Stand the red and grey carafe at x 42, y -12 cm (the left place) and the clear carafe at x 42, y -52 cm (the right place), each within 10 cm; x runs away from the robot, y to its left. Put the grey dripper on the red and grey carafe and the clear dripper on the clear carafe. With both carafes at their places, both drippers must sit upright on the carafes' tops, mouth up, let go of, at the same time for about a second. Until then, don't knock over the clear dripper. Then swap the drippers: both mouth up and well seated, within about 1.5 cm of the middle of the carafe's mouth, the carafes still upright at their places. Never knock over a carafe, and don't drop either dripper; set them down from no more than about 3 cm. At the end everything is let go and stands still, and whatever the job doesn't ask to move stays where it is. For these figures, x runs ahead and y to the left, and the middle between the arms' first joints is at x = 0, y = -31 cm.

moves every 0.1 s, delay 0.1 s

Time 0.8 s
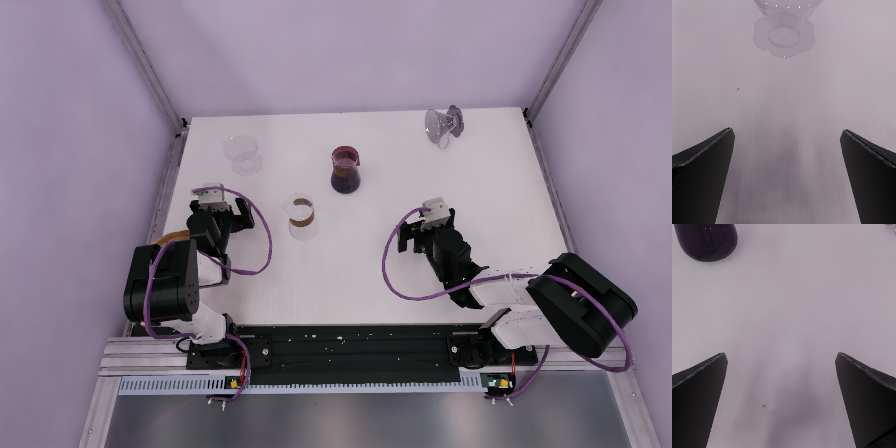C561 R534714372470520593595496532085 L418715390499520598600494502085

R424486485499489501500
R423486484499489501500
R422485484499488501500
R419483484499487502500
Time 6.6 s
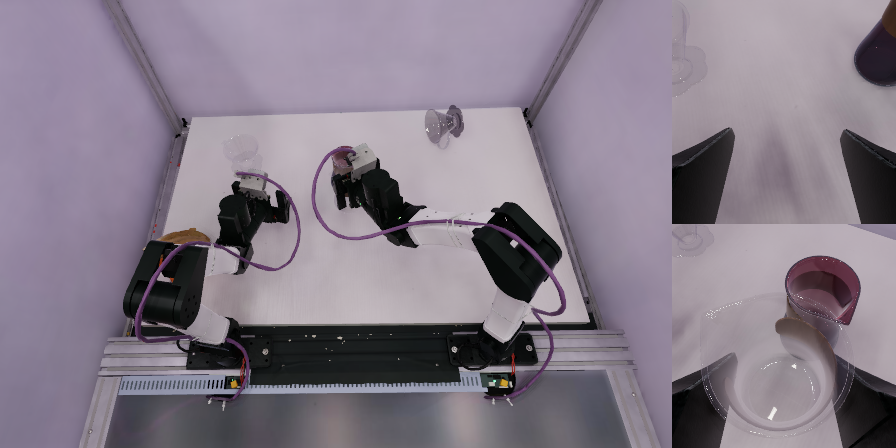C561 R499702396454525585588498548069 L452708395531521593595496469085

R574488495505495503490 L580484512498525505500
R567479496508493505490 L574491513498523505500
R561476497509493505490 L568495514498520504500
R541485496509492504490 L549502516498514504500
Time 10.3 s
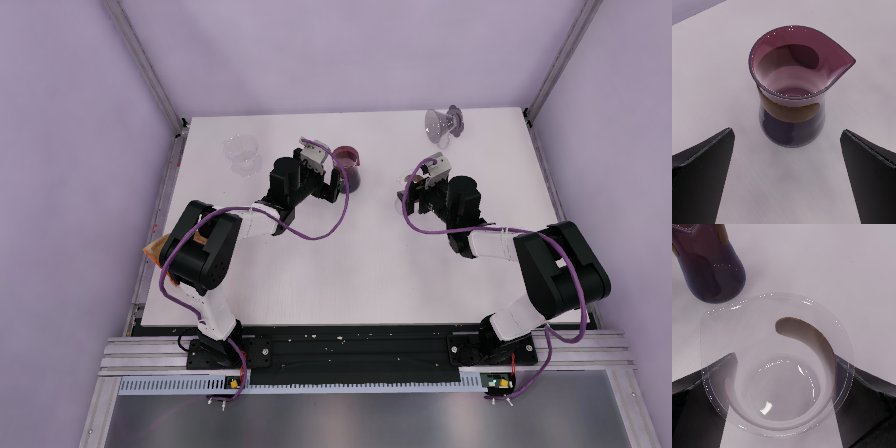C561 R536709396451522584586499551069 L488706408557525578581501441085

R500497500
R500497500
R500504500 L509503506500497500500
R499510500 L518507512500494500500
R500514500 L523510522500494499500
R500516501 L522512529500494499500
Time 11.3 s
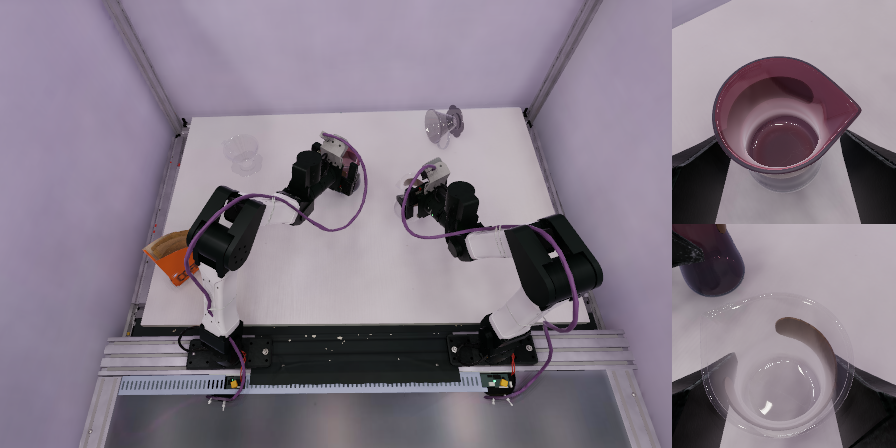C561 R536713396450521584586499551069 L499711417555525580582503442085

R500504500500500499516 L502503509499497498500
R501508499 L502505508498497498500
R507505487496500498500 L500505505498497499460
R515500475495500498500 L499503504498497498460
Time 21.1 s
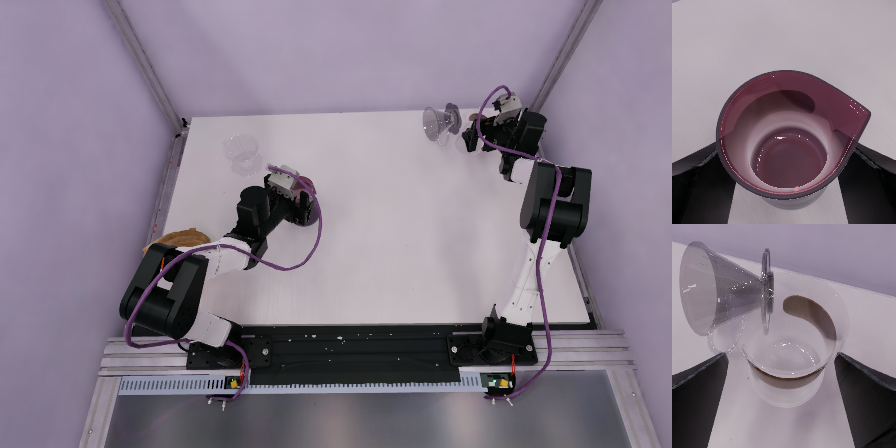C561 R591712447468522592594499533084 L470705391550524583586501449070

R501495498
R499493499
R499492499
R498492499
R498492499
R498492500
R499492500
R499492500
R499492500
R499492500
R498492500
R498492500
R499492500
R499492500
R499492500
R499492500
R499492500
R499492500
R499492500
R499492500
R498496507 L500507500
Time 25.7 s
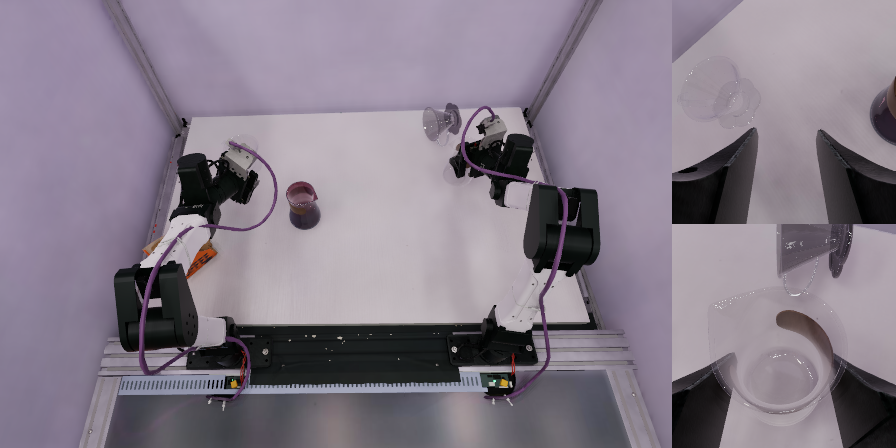C561 R569712419462531587592502539070 L435694404544540580573536442044

R441464461512503501490 L467518543489521530500
R442465462511504502490 L470524538488519527500
R445468464510504503490 L486536521487515518500
R449471466509505503490 L498543510488510511500
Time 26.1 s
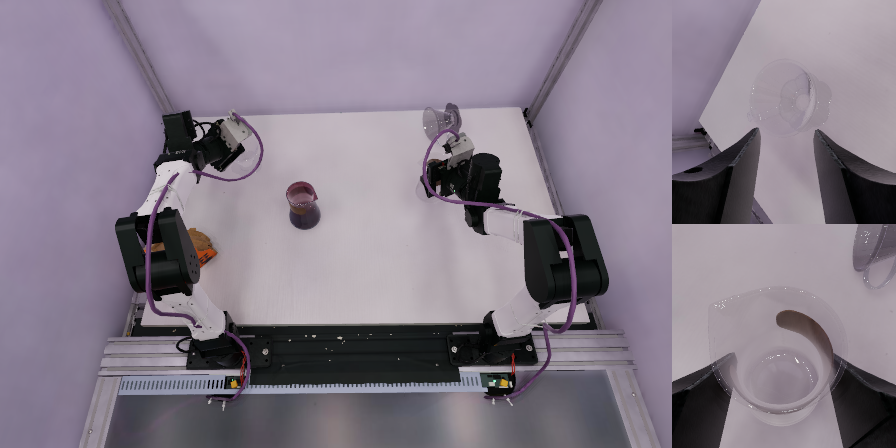C561 R550708405460530587590499543070 L425693421541553574553552433042

R465482477509506504490 L505542498489506505500
R479493486507508504490 L507535496490503502500
R495501497506508504490 L509528496492502500500
R503501505507508504490 L511526497492502499500
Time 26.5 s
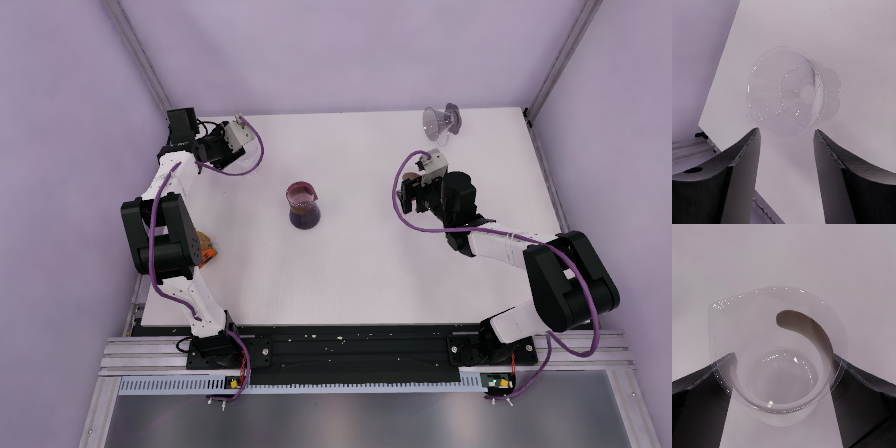C561 R536708394457528586589498545070 L423701424540559570546553429042

R504497509508507505490 L511522496493502498500
R500496509508505505490 L510520495493502498500
R499490508508504505490 L508517494494502498500
R498486508508503505490 L508516494494502498500
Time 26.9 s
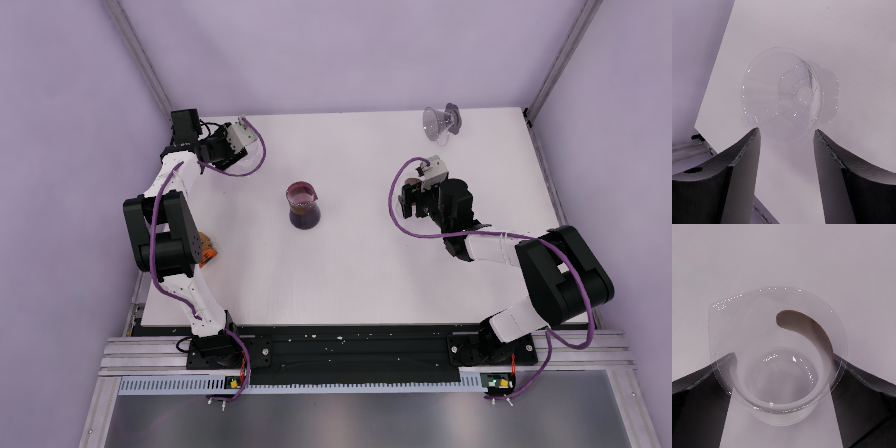C561 R538712394462529588591497541070 L423703424540560569545553428042

R497484507508502505490 L508517494493502498500
R497485506507502505490 L509517493493502498500
R497486506506502505490 L509517493493501498500
R497487505506502505490 L509517493493501498500
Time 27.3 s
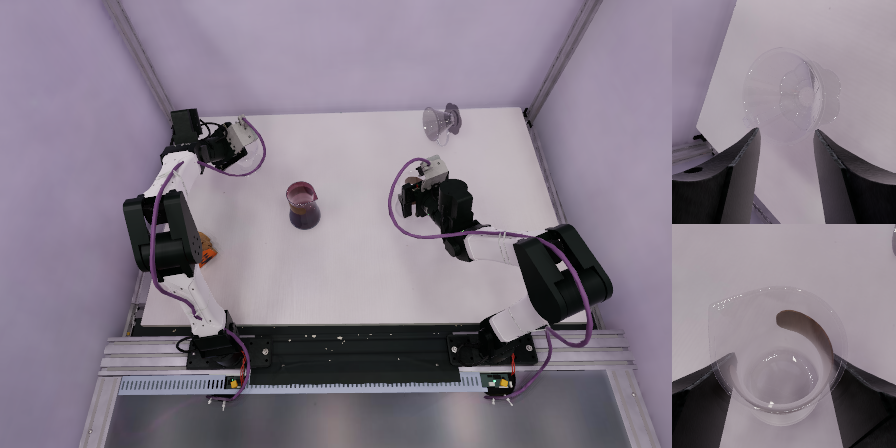C561 R538712395462528588592497540070 L423703424540559570545553428042

R497487505506502505490 L509517493493501498500
R497487505506502505490 L509517492493502498500
R497487505506502505490 L509517492493502498500
R497487505506502504490 L508517492493502498500
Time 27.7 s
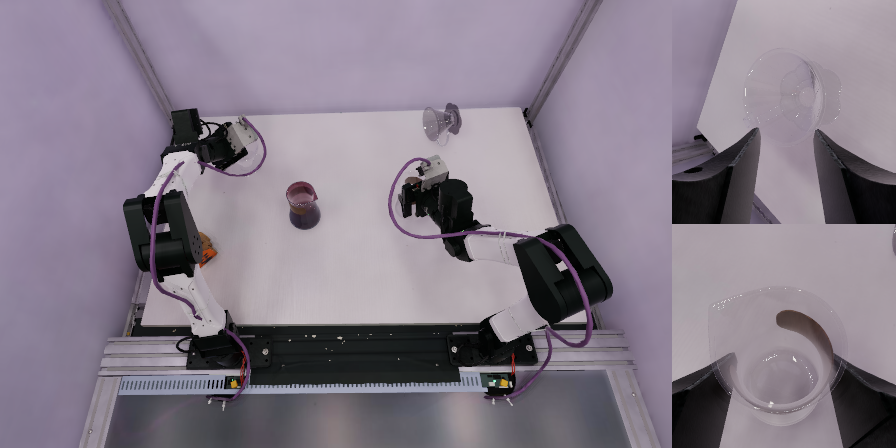C561 R538711395462527589592497540070 L424703425540559570545554428042

R498488505506501504490 L507516492493501498500
R499490505505501503490 L507516492493501498500
R499492504504501503490 L507516492493501498500
R500493504504501502490 L506516492493501498500
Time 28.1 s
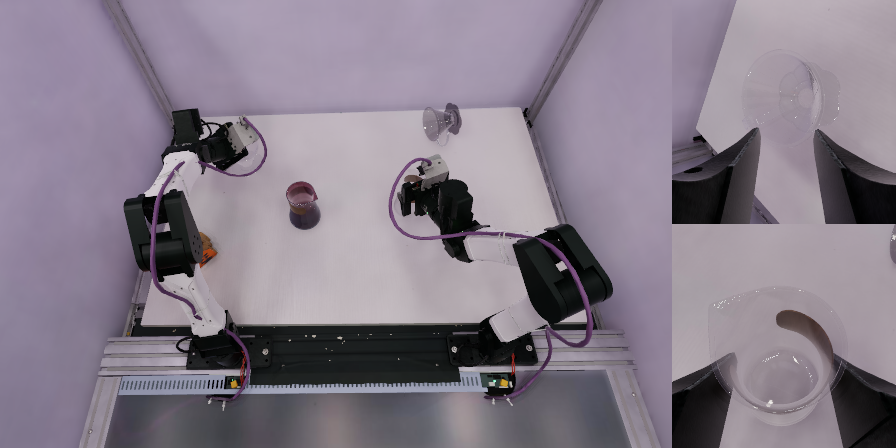C561 R537710395462525589592498539070 L424703425540559570545553428042

R500493503503501502490 L506516492493501498500
R500493503503501502490 L505515492493501498500
R500494503503501502490 L505512493494501498500
R500494503503501502490 L505510493495501498500
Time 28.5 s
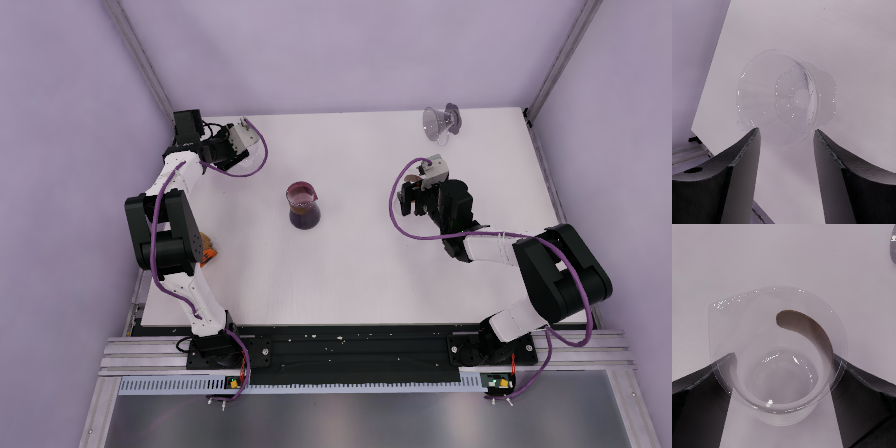C561 R537710395462525589592498539070 L424705424541561568545552427042

R500494503503501502490 L505509494495501498500
R500494503503501501490 L505509494495501498500
R500494503503500501490 L505509494495501498500
R500494503503500501490 L505509494495501498500
R499494503503500501490 L505509494495501498500
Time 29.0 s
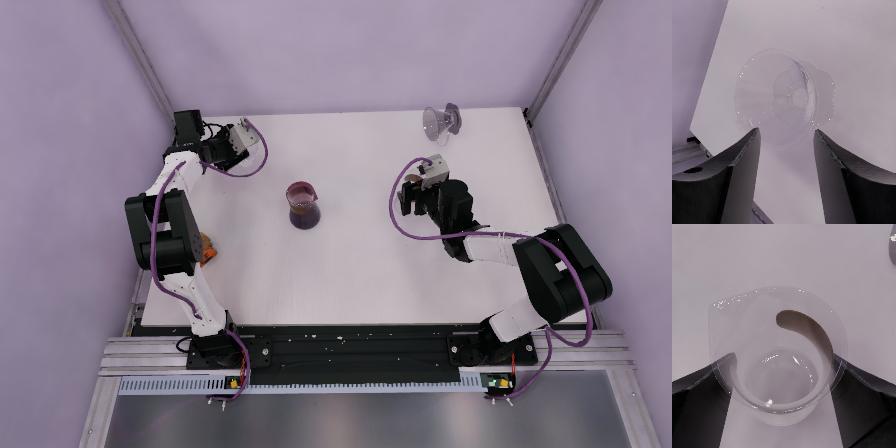C561 R537710395463524590592498539070 L424705424541561568545552427042

R499495503503500501490 L504508495496501498500
R500495502503500501490 L503504496
R500495502 L503500498
R500495502 L502499499
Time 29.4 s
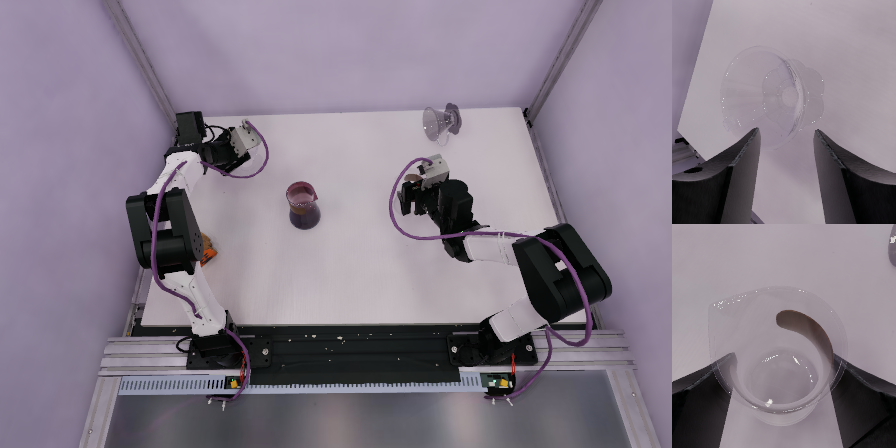C561 R537710396463524590592498539070 L425708423541563565545548425042

R499495502 L502498500
R499495502 L502498500
R501500501 L509506508500500499500
R502506499 L515514517500499499500
R502509499 L517522521
R502509500 L514523525502498499500
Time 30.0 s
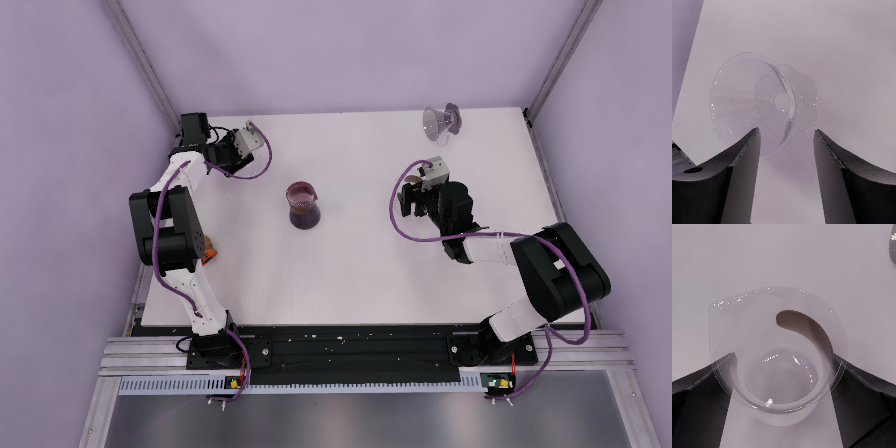C561 R537712395463524590592498539070 L428712424543565563544546423042

R501502503503500501490 L506512523505497500500
R501502503 L500503522507496500500
R501502502501500500516 L499496519507496500500
R501502501501500500516 L499495517506497500500
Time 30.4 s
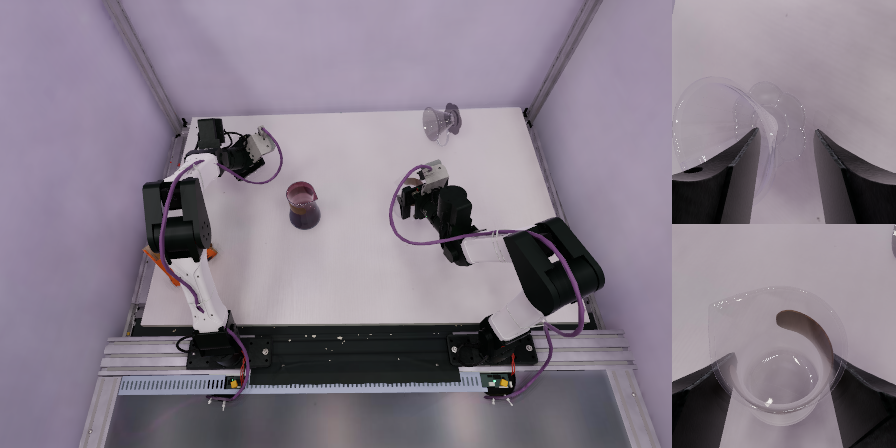C561 R537713395463522590592498539070 L432721427543566562544544422042

R502502501500500500515 L499495513505498500460
R502504500 L499494511504498500460
R503507499 L498491510504498500471
R503507499 L500498502500498499491
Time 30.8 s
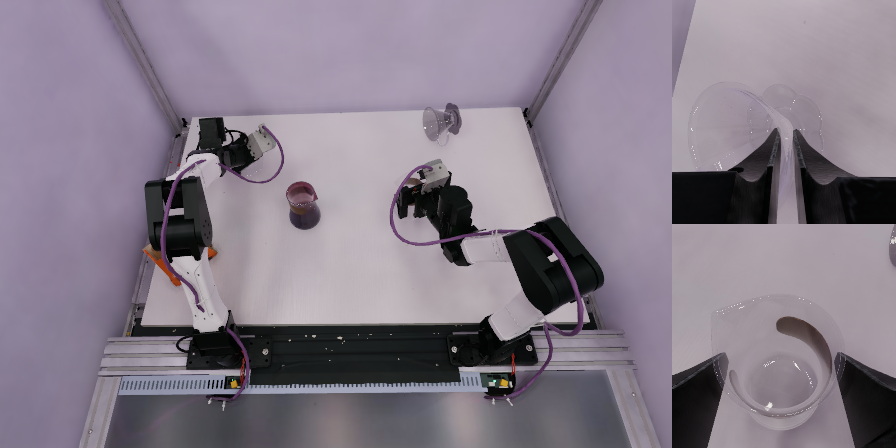C561 R537712396462520591592498539084 L432720430542563565544548425009

R503508498 L499498502501498499491
R502508498 L499496503501498499491
R507502487 L499496503
R512496476 L499496503
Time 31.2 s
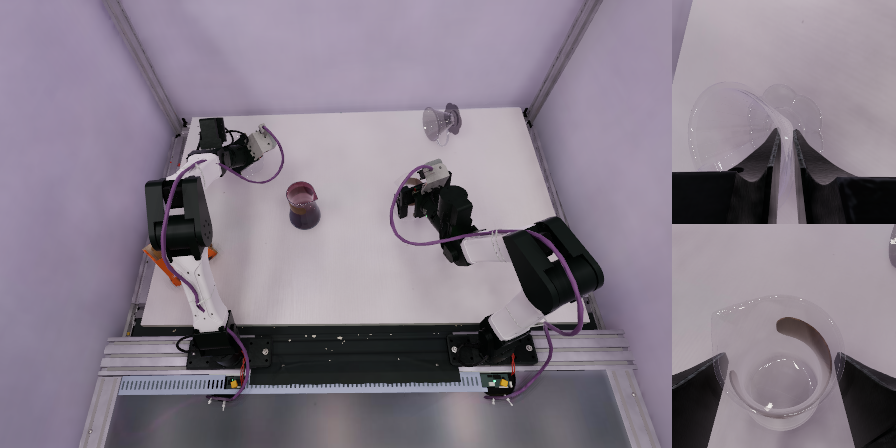C561 R537712395462520591592498539084 L432720430542564565545548424009

R519486459 L499496503
R523476448 L499496503
R534483457495501498500 L499482502
R544498470489502497500 L499467501
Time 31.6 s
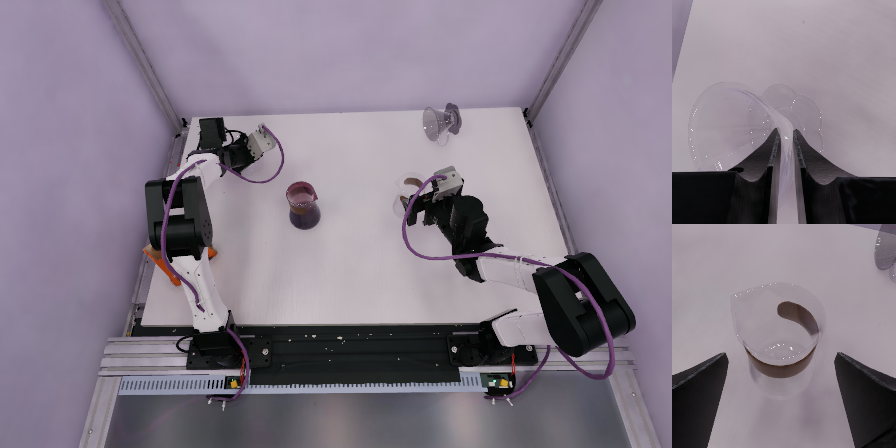C561 R542702385462514591592499539084 L432720430542564565546547425009

R552525502481502494500 L503446498501500500491
R554544524476501493500 L506426496
R546540544478497495460 L529424486504505501491
R538528554484494497460 L552429474505508501491
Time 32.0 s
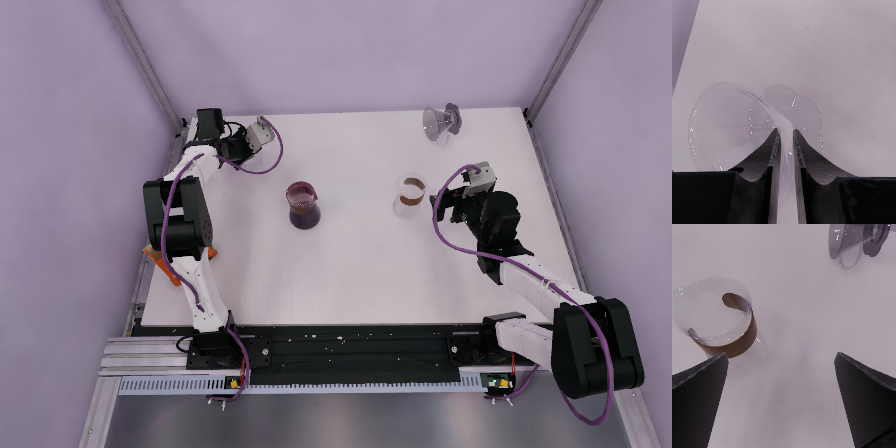C561 R560702388471522593596500529079 L432713431542565563547544423009

R533514558490492498460 L571442465504511501491
R531499563496492498485 L578456461503511500491
R530498566497492498490 L575468459501510500491
R531503564496493499500 L568476459500508501491
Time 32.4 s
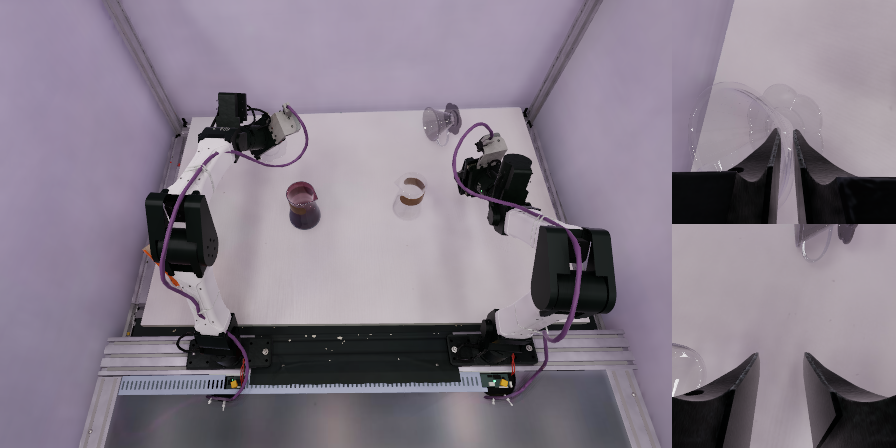C561 R573708409472532590596502529033 L456696422550562560536548420009

R532507562495494499500 L565474462500507501491
R533508561494495499500 L566471463502507501491
R527510557494495499500 L566467464502507500491
R520512552494495500500 L566461466504507499491
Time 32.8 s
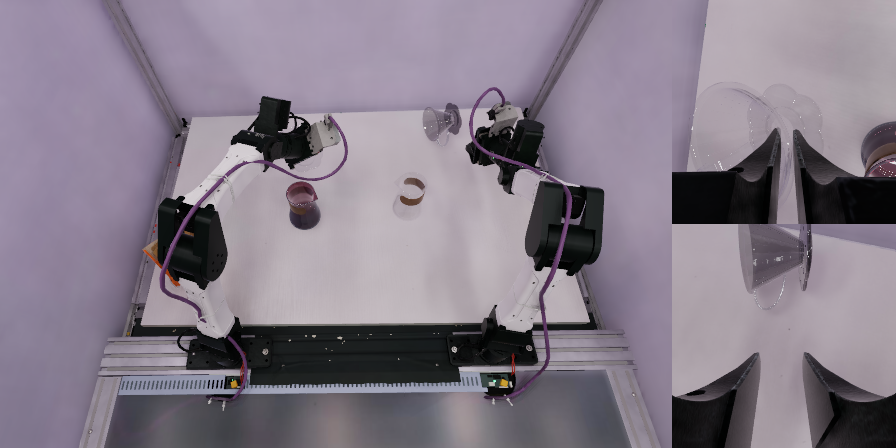C561 R584707432471532590595501530032 L481694410556566550525544414009

R507517537493495500500 L567454470506507498491
R498521526493495501500 L567453472506507498491
R493520513493496501500 L568458472505507499491
R494515509494497500500 L568467472503507500491
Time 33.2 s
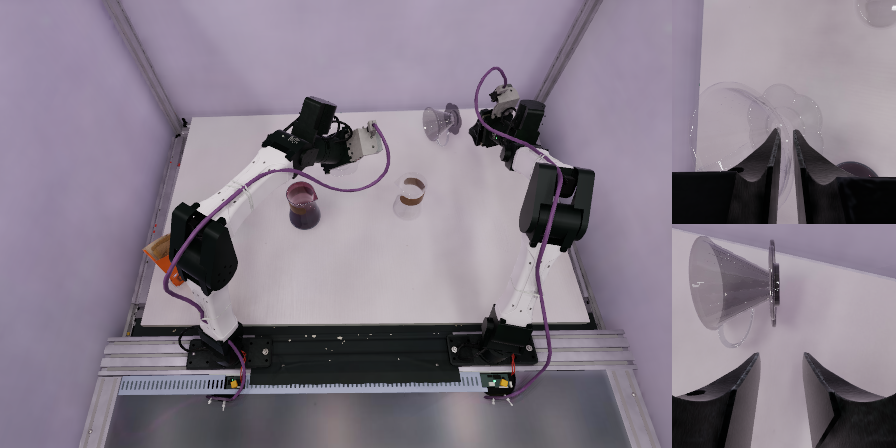C561 R589710447470534589595502531032 L509681397564562545515547413009

R492511506495497500500 L567478472501506501491
R492508507496497500500 L566483471499506502491
R494507504497497500500 L562482473500506502491
R496508501496498500500 L559479475501506501491
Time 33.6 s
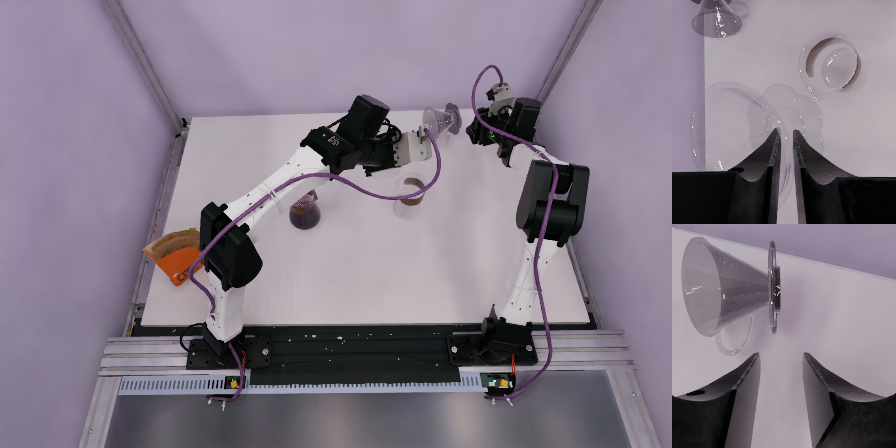C561 R587711449469535589595502532032 L531676388568562539506548412009

R498508498496498500500 L541489481501504501491
R498507498496498500500 L526501487500502502491
R498507498496498500500 L508512495500500503491
R498507498496498500500 L500513503
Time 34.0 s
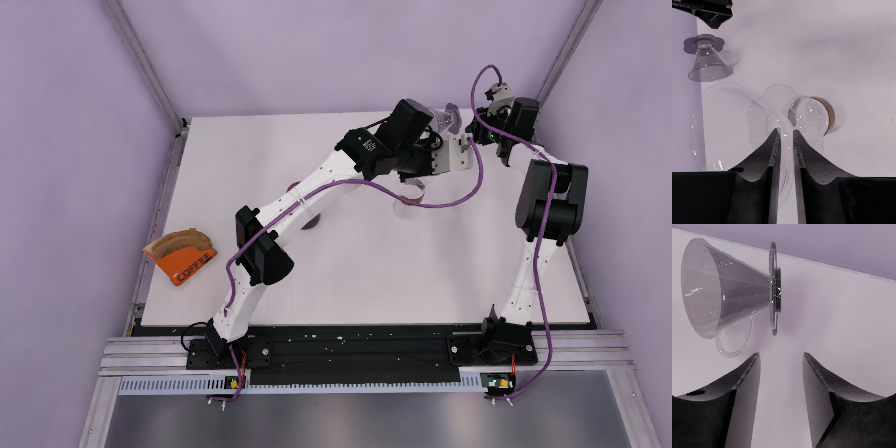C561 R587712449469535589595502532032 L547675380570563533499547412009

R498507498496498500500 L498508506
R498507498496498500500 L499506505503498499491
R498506498497498500500 L499494506504498497491
R498505498497498500500 L500483506505499495491
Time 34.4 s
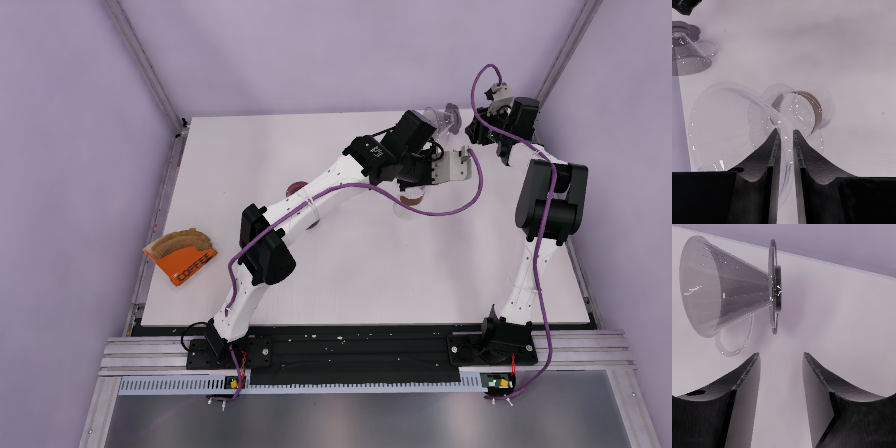C561 R587713449469536588595503532032 L547684380566568531497544410009

R498503499 L501477506506499494491
R498501500 L500477505506499495491
L500478505505499495491
R498500499 L499478504505499495491
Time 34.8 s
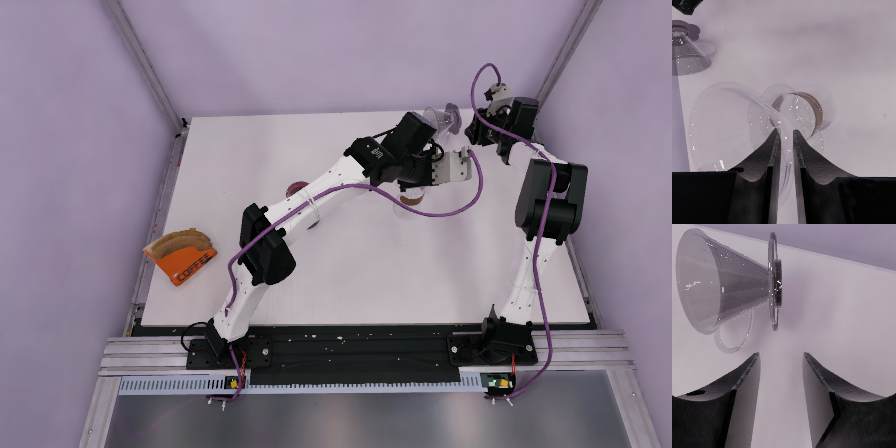C561 R587714449469538587595503532032 L547684380567568532498544410009

R498500499 L499478504505500495491
L499478504505500495491
L499478504505500495491
L499479504505500495491
L499479504505500495491
L499478504505500495491
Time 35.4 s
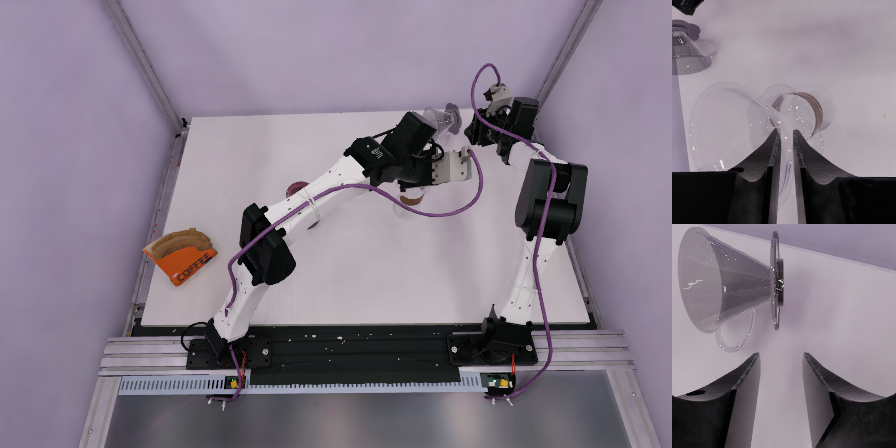C561 R587714449468538587594503533032 L547684380567567532498544410009

L499479504505500496491
L499479504505500496491
L498479504505500496491
L498479504505500496491
L499479504505500496491
L498479504505500496491
L499479504505500496491
L499479504505500496491
L499479504505500496491
L499479504505500496491
L499479504505500496491
L499479504505500496491
L499480503505500496491
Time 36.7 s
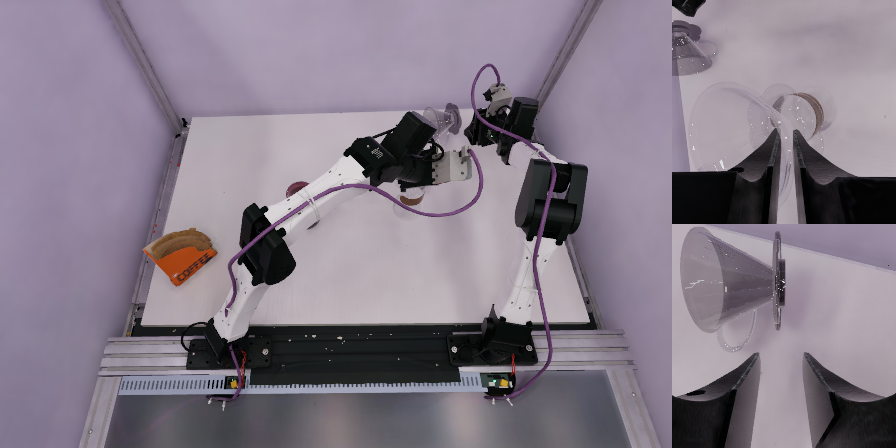C561 R586714449467538587594503534032 L547684381567567532499544410009

L498481503504500496491
L498484502504500497491
L498490502503500498491
L498496502
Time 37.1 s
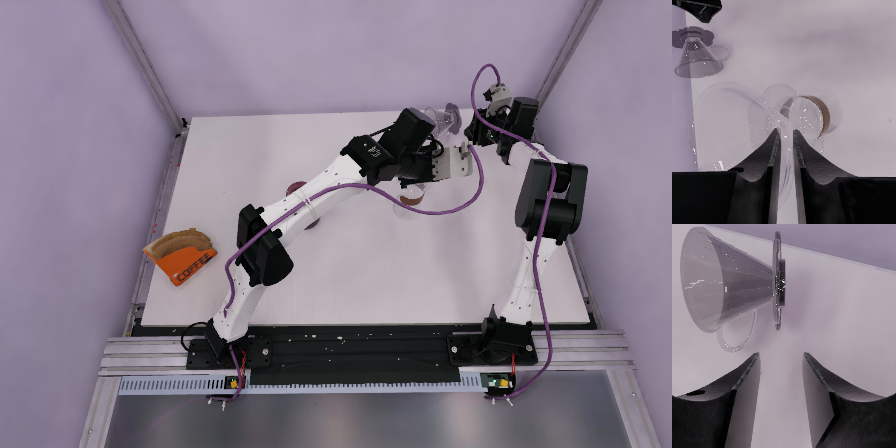C561 R586714449467538587594503534032 L548679381569564534501547412009

L498500501
L497501501
L497501501
R495503510498501499500 L496513501499500503491
R489506520496500499500 L495524502499500506491
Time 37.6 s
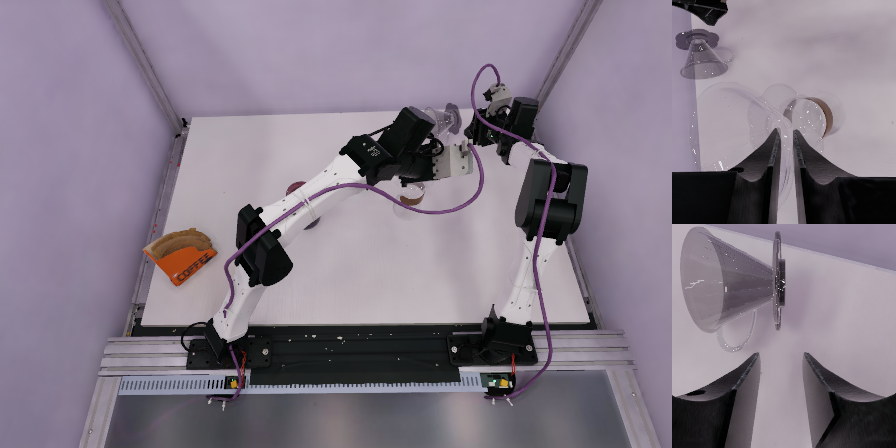C561 R586714449467538587594504534032 L548678381570563535501548412009

R487510526496500499500 L495534502498500507491
R486517524496501500500 L494539503498500509491
R490521515495502500500 L496536503498500507491
R496518510495503500500 L497531504499501506491
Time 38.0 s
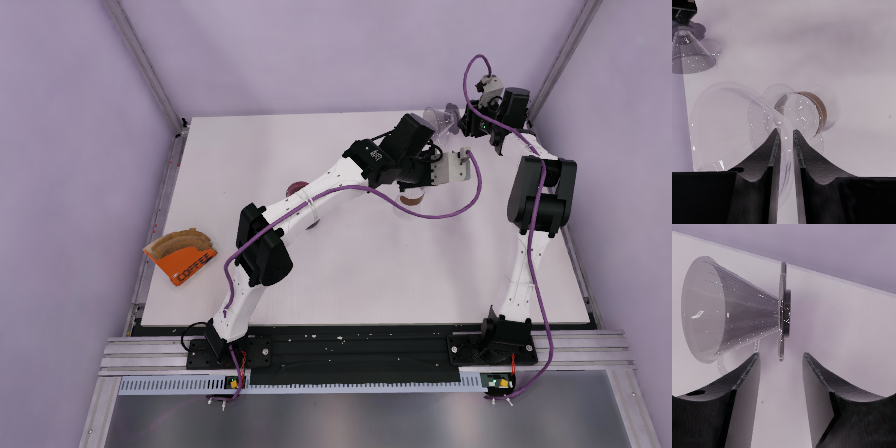C561 R582714457466538586593503536032 L547685381567567534499546411009

R499512509497503500500 L498530504499501505491
R500506509498503500500 L498528504499501504491
R499504506499503500468 L498526503499500503491
R499504503499502500468 L498524503499500503491
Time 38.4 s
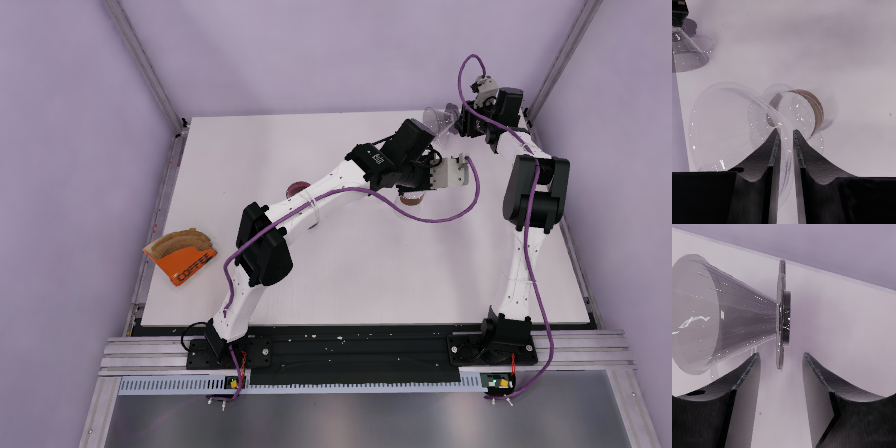C561 R581717460467540585593503535026 L547689381566568534498546411009

R499505501498502501480 L497522502498500503533
R499505500 L495522499497500504533
R499505500 L494521499496500505530
R499505500 L494518499497500504500
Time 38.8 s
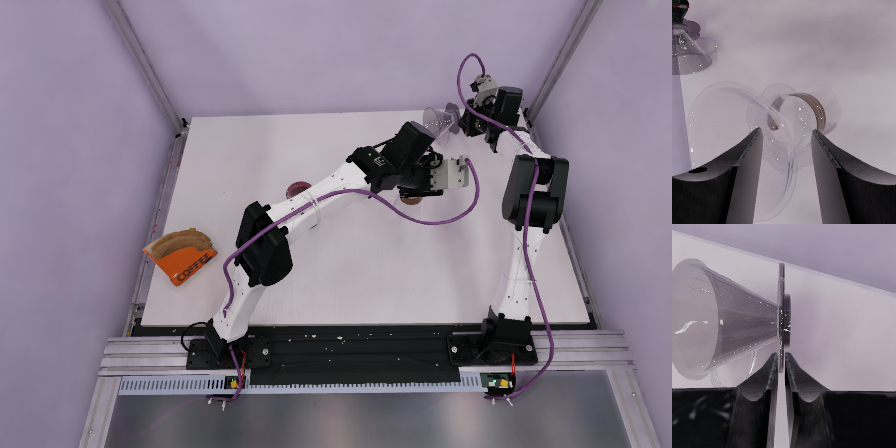C561 R581717460467541585594503535004 L547690382566567535498548412040

R499505500 L495516499497500504500
R499505500 L495516499497500504500
R499505500 L495516499497500504500
R499490500 L489503497497500504500
R499475499 L484490495497500504500
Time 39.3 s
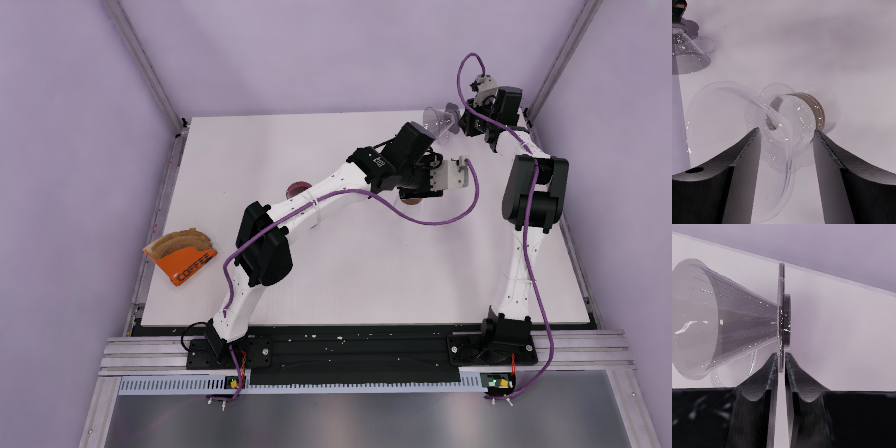C561 R581717460467541585594503534004 L547690382566567534498547412041

R494453497499501502496 L476470491497500504500
R489433495500501503496 L471448488498500502500
R467427487501501509496 L461435487499498501500
R446423478502501514496 L450435487499495501500
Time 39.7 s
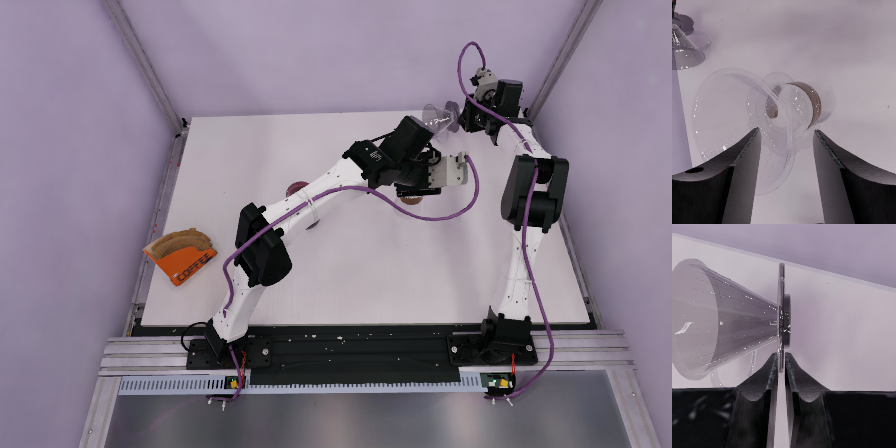C561 R580713460468545583594508533004 L544683380565569534497546411041

R429423470502501519496 L431458491499488502500
R420429467502501522496 L417482497498481503500
R421438467501502523496 L408503502497475503500
R427446469500504524496 L410507509498471501500
